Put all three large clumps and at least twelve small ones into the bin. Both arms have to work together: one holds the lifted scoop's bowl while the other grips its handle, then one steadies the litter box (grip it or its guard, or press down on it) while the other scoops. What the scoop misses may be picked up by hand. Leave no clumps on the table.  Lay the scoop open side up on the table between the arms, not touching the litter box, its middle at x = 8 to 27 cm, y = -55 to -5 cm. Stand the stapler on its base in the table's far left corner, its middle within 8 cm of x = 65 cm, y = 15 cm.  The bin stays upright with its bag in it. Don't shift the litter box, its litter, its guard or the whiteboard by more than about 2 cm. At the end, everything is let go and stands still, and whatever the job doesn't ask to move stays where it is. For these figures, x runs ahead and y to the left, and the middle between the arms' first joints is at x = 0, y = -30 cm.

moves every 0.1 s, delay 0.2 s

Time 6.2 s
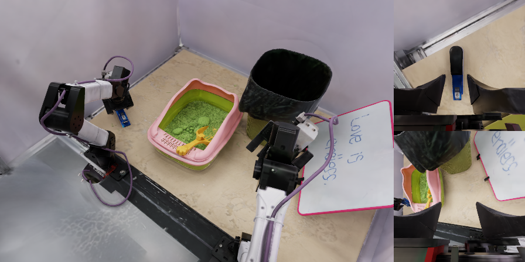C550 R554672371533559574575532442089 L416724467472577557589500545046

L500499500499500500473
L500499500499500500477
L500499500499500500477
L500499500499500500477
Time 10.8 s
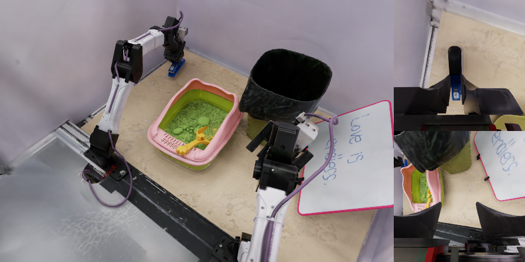C550 R554672371533559574575532442089 L476721542522580555593500463024

L518492515507508496490
L517491514507507496490
L515491511506507496490
L515494510506506496490
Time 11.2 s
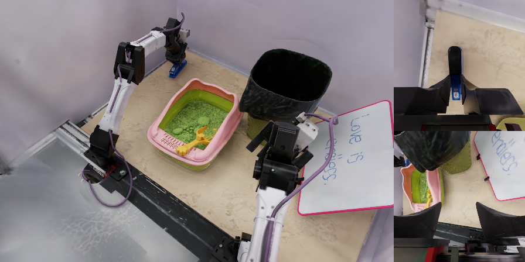C550 R554672371533559574575532442089 L478723544524580554591500459024

L515496509505506496490
L515498509505506496490
L515499509505506497490
L514498508504506497490
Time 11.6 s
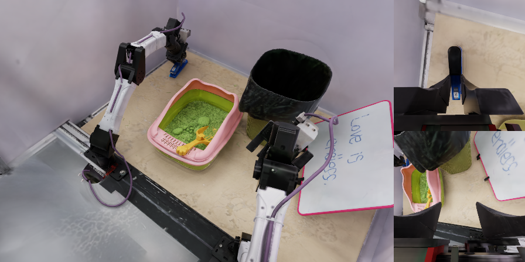C550 R554672371533559574575532442089 L479724545525580555591500458024

L513497506504505497490
L512497505504505497490
L511497503503505497490
L511497503503505498490
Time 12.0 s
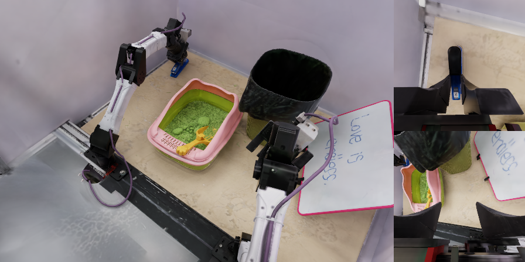C550 R554672371533559574575532442089 L480724546526579556591500457024

L510497503503504498490
L509497503503503498490
L507497503503502498490
L504498503
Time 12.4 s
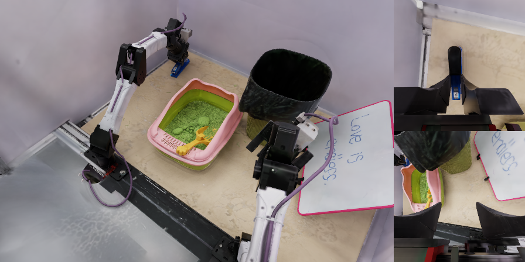C550 R554672371533559574575532442089 L481724546528578555589500455024

L500498503
L498499502
L497499501
L497499500
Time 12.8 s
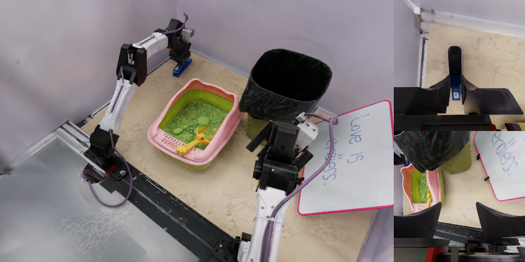C550 R554672371533559574575532442089 L483724547530577556588499453024

L497499500
L498498499
L498498498
L498499498
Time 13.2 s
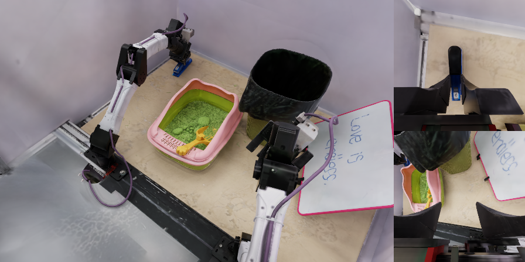C550 R554672371533559574575532442089 L483724547531576557588499453024

L498499498
L498499498
L498499498499500500527
L498499499499500500527
L498498498499500500525
L500495499
L497489495
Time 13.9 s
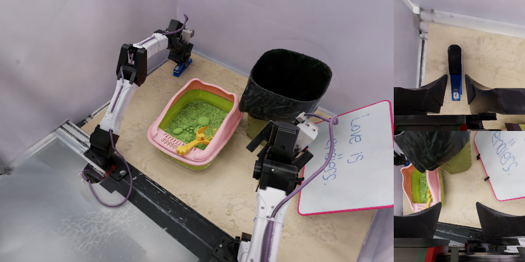C550 R554672371533559574575532442089 L483725547531577556588499453049

L495482490
L492468480
L491451473
L495438464502501499500
